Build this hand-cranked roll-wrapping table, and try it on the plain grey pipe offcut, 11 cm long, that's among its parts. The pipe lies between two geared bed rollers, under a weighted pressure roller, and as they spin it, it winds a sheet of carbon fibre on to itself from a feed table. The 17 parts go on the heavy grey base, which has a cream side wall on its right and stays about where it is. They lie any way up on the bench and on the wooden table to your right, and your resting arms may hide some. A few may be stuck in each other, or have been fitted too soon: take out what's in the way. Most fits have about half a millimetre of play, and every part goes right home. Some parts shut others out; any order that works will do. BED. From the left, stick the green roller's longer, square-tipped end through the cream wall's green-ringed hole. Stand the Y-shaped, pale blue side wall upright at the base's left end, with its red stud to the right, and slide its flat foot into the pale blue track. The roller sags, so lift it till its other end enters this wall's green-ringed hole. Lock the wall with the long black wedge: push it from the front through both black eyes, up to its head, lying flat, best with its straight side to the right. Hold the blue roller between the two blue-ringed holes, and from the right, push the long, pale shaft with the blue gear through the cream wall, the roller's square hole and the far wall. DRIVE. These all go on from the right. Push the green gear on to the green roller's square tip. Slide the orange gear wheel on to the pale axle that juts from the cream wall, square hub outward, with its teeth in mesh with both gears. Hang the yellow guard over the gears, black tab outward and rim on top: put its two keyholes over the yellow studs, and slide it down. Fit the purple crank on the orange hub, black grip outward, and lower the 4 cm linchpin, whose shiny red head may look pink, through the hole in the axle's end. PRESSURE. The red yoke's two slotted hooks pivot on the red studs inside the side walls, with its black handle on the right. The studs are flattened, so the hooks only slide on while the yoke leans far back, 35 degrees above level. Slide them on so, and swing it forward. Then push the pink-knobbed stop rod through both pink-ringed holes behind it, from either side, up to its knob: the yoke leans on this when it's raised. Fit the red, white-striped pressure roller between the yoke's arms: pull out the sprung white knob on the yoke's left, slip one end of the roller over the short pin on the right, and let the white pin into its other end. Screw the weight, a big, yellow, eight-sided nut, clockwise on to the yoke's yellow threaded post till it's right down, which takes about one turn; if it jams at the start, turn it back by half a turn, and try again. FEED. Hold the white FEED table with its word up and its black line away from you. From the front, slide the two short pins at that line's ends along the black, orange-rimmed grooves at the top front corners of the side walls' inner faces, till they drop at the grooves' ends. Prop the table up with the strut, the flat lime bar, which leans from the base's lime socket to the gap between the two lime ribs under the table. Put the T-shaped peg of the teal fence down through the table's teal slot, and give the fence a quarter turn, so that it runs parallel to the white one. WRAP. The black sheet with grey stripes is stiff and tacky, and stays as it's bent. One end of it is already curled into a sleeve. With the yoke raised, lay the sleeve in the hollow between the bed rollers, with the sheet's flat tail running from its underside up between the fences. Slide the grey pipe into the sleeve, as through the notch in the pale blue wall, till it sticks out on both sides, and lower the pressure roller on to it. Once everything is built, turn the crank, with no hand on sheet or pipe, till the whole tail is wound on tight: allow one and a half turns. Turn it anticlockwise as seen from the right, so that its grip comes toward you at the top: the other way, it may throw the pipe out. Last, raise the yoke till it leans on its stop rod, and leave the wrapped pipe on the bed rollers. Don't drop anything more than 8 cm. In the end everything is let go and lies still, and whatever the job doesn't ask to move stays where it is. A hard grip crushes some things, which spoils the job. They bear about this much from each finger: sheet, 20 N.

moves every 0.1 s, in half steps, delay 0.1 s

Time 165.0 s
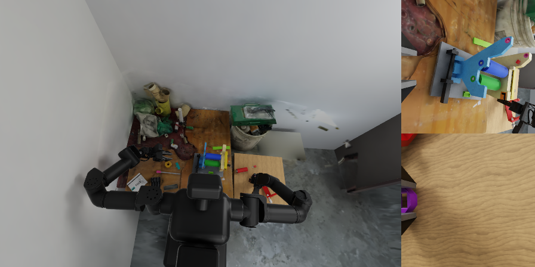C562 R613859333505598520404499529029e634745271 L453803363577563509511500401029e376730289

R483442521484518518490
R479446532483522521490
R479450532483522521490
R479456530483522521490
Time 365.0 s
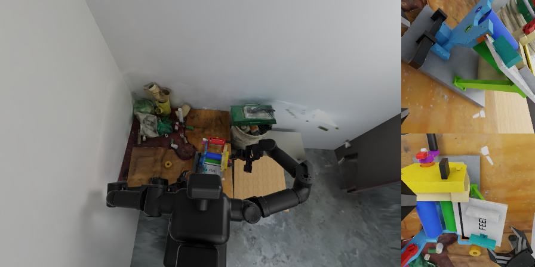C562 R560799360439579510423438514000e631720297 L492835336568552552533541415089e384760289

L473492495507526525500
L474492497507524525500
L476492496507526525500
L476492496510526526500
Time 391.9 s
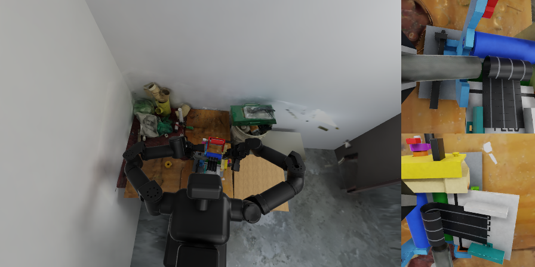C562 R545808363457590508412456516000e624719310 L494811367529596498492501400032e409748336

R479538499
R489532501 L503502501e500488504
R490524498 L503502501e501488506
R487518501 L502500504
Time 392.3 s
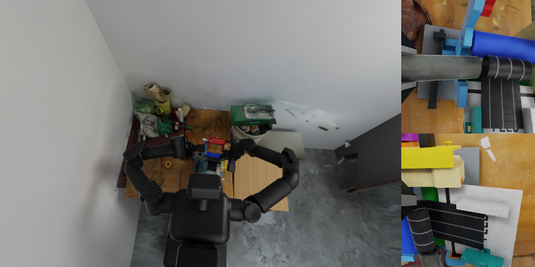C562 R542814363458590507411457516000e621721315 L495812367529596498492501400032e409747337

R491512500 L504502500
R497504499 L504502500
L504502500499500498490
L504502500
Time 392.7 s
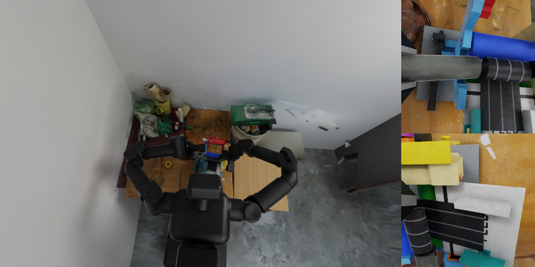C562 R541815363458590506411457516000e620721316 L495813367529596498492501400032e410747337

L506502499
L509500500
L511498499
L511498499
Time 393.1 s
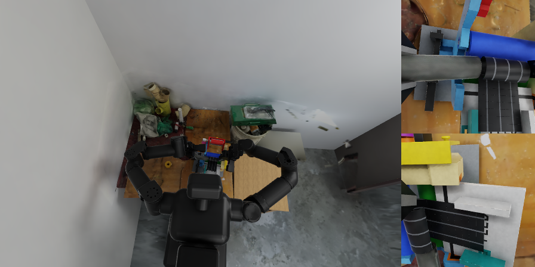C562 R541815363458590506411457516000e620721316 L497813367530595498492501400032e411747338

L511498499e508490507
L510498498e509488509
L511496499
L513498499
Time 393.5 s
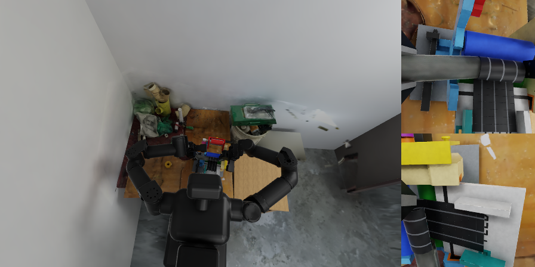C562 R541815363458590506411457516000e620721316 L499813367530595498492501400032e412747339

L508498498
L504498500
L503498501
L503496501
L503496501
L503498501
L503498501
L503498501
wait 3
L502494499
L502492499
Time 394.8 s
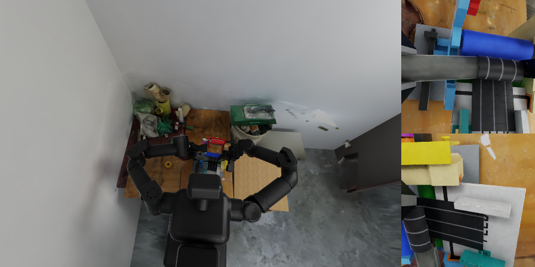C562 R541815363458590506411457516000e620721316 L499813367530595498492500400032e413747339

L499492498
L498494496
L497500499497502495490
L496508502498504490490
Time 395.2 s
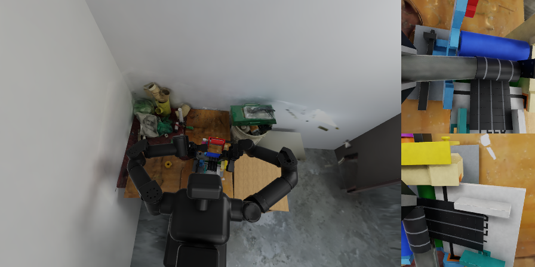C562 R542816363458591506411458516000e620721316 L500811367532595498492501400032e412747339

L496516502496506486490
L496518502496506486490
L496514500497504493490
L497514499497504495490
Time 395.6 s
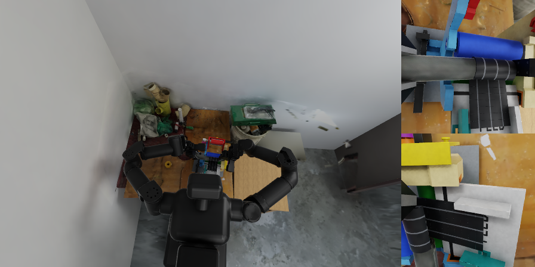C562 R542816363458591506411458516000e620721316 L500813368540592495488500401032e407747336

L500516500498504492490
L500516500497504493490
L502512499497504495490
L502512499
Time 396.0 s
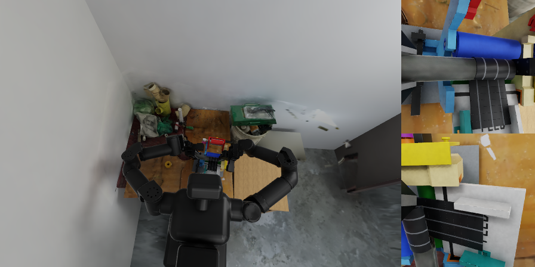C562 R542816363458591506411458516000e620721316 L500815369545589493485499401032e406748334

L501508497
L500506496
L498504496
L498504496
L498504496
L498504496
L498504496
L499504498
L499502498
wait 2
L505504497498502496490
L510506498
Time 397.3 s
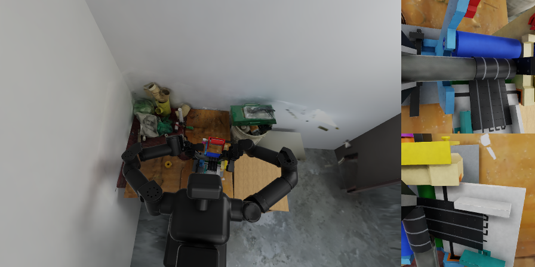C562 R541816363458590506411457516000e620721316 L501816369546589492484499401032e406749334

L514504496498502496490
L515504495
R504502500 L514502498499500498490
R504504500 L513502500
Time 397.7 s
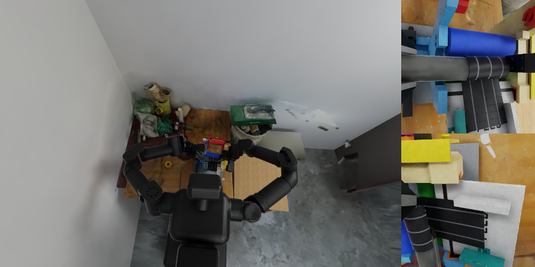C562 R541815363457590506411457515000e620721316 L504817368547588491483499401032e407750334

R504504500 L513500499
L506500499
L507500501
L509500500
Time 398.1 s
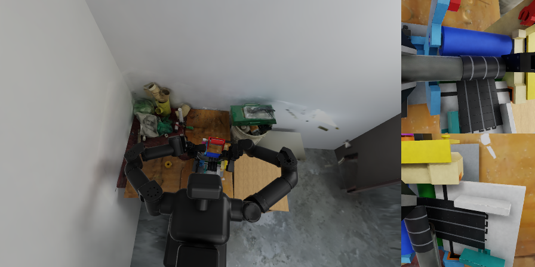C562 R541815363458590506411457515000e620721316 L506817367547588491483499402032e409751335

L509498500499500498490
L507498501
L505498502
L502498504
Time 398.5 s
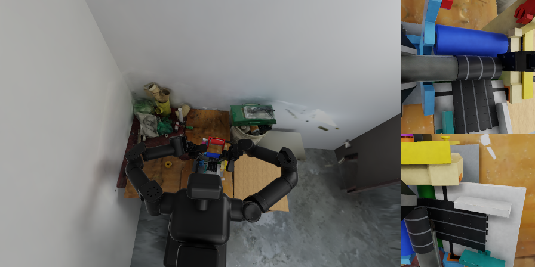C562 R541816363458590506411457515000e620721316 L508817367548587490482499402032e410751336

L498498505
L498498505
L498498505
L498498505
L499498503
hold
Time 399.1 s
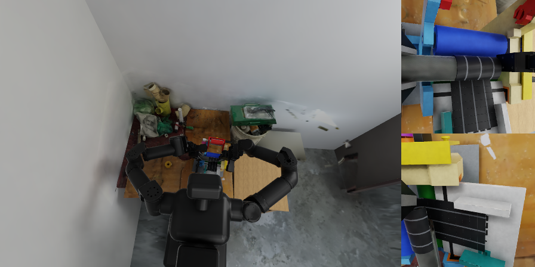C562 R541816363458590506411457515000e620721316 L508817367548587491483499402032e410751336

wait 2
L500500500500500500514
L500500500500500500510
L500500500500500500507
hold
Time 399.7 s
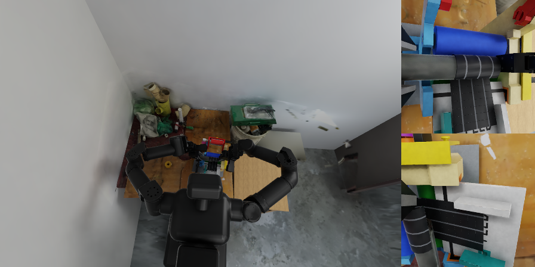C562 R541816363458590506411457515000e620721316 L508817367548587491483499402041e410751336

hold
hold
R509474500
R520450500
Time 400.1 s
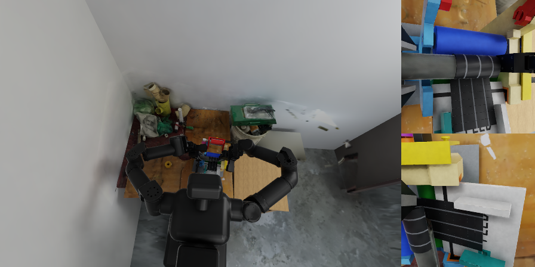C562 R542815362458591505411458516000e621721315 L508817367548587491483499402041e410751336

R536442507495510504500
R547446511488516508500
R539466513492512506500
R543470516490514507500
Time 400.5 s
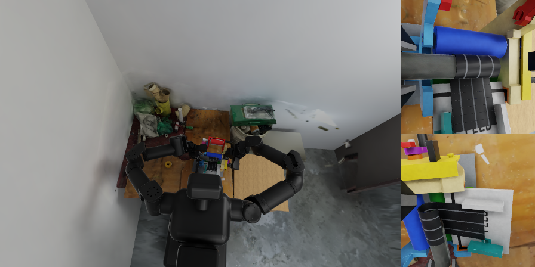C562 R550805363455589503414456525000e624718310 L508817367548587491483499402041e410751336

R552466511483518510500
R550470518486518509500
R550470517486518509536 L486500502
R555466514481520511536 L471500505
